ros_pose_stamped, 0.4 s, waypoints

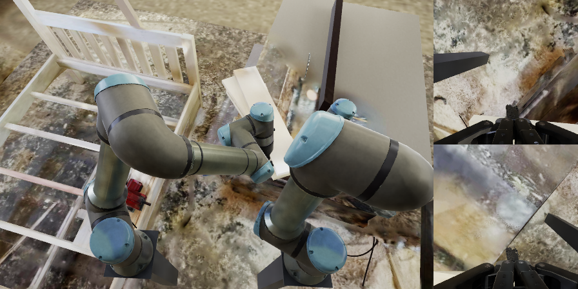R 410 -343 35, 0 15 -99, -94 -34 -5, 0. L 356 -179 29, -12 -17 -98, 93 33 -17, 1. Camera -153 -3 987, 53 2 -85, 4 -100 0
right_pose: {position: {x: 0.4100, y: -0.3432, z: 0.0346}, orientation: {x: -0.817, y: 0.571, z: 0.043, w: 0.063}}
right_gripper: {position: 0.0000}
left_pose: {position: {x: 0.3562, y: -0.1792, z: 0.0288}, orientation: {x: 0.568, y: 0.816, z: -0.104, w: 0.000}}
left_gripper: {position: 0.0006}

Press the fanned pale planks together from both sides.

right_pose: {position: {x: 0.4079, y: -0.3387, z: 0.0360}, orientation: {x: -0.817, y: 0.571, z: 0.043, w: 0.062}}
left_pose: {position: {x: 0.3566, y: -0.1820, z: 0.0291}, orientation: {x: 0.569, y: 0.816, z: -0.105, w: 0.001}}
left_gripper: {position: 0.0002}
